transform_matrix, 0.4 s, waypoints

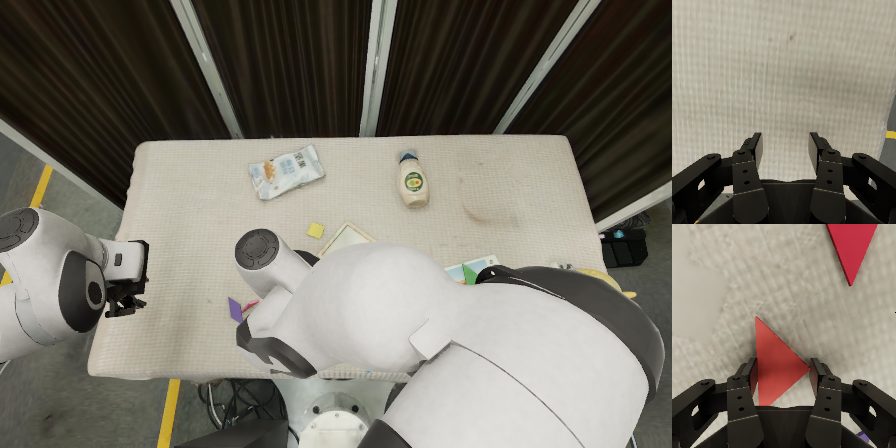R 371 109 18, 0 0 -100, -93 37 0, 45. L 361 400 111, 0 0 -100, -99 -11 0, 42. Camera 183 -17 866, 40 2 -92, 1 -100 -1
right matrix: -0.370 -0.929 -0.001 0.371 -0.929 0.370 -0.001 0.109 0.001 0.000 -1.000 0.018; gripper: 0.045
left matrix: 0.114 -0.993 -0.001 0.361 -0.993 -0.114 -0.002 0.400 0.002 0.001 -1.000 0.111; gripper: 0.042

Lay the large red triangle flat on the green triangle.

right matrix: -0.378 -0.926 -0.005 0.372 -0.926 0.378 -0.002 0.088 0.003 0.004 -1.000 0.052; gripper: 0.005
left matrix: 0.114 -0.994 0.000 0.361 -0.994 -0.114 -0.003 0.400 0.003 0.000 -1.000 0.111
